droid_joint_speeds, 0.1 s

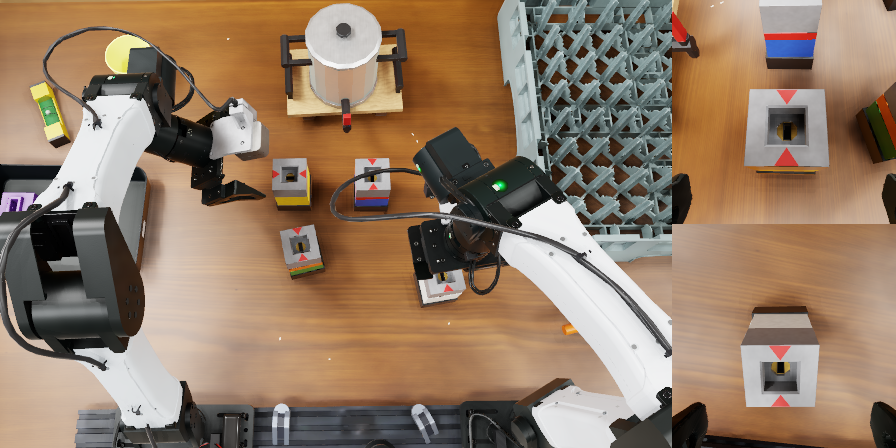R joints 28 84 69 -73 2 19, 222 -132 153, 2 -1 -100, 15 -99 1, 81. L joints 3 113 86 -63 44 92, 370 142 131, 1 -70 -71, -100 -1 -1, 92. Camera 33 24 898, 30 0 -95, -1 -100 -1

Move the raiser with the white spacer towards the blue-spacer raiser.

[-0.01, 0.00, 0.00, -0.01, -0.02, 0.01, 0.12, 0.00, -0.01, 0.03, 0.00, 0.01, 0.02, 0.01]
